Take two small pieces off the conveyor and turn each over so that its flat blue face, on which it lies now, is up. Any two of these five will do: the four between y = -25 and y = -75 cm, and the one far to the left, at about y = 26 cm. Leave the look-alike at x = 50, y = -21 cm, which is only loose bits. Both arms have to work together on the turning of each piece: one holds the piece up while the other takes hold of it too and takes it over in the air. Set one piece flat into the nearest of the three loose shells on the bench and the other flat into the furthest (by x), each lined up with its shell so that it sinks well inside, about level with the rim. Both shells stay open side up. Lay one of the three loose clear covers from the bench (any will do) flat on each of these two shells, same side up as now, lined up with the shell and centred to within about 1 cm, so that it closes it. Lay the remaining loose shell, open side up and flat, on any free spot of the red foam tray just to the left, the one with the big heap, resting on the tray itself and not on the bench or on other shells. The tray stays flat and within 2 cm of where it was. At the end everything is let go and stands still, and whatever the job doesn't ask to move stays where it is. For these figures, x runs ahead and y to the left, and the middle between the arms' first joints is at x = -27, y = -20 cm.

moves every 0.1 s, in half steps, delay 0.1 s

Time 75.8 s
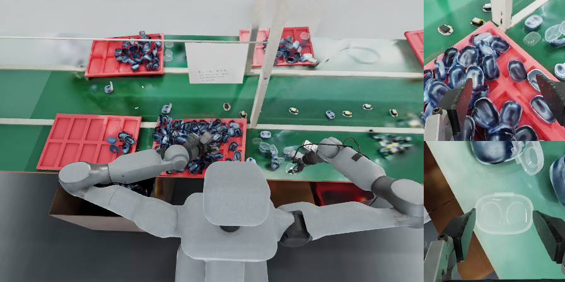C562 R604800373478597510544500590061e647677294 L505764392551564558575500434064e381704319

R447470520498460494490
R445484518498462496490
R444486523500462496490
R439492517500462498490
R437496517500460498490
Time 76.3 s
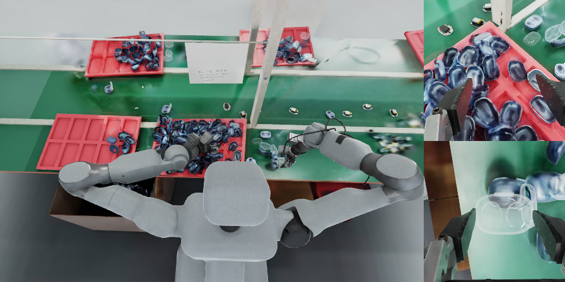C562 R589794377480598501510501599061e638667311 L505764392551564558575500434064e381704319

R433502513498460500490
R429506514498462502490
R459504509500478502490e483506537
R458506507500478502490e485510533
R441512509500470504490
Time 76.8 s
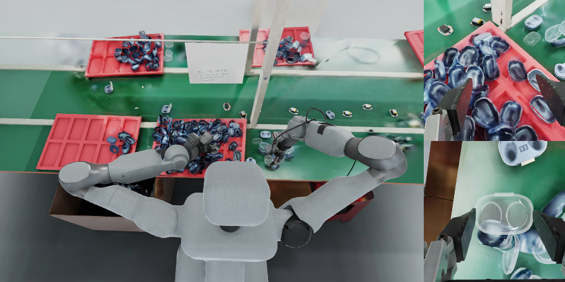C562 R575795380480598494480502598061e629665326 L505764392551564558575500434064e381704319

R450508508500476504490
R452510508498478504490
R446510508500474504490
R450510508500476502490
R466516507500484502490
